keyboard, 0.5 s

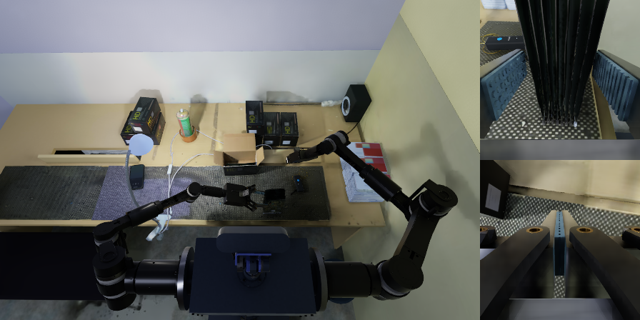R 232 1154 707, -27 89 36, 96 21 20, 0. L 100 1174 504, 91 42 2, 3 0 -100, 58. Camera 1300, -1 85 53, 100 2 0

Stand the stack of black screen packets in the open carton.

L> r1 w2 x8
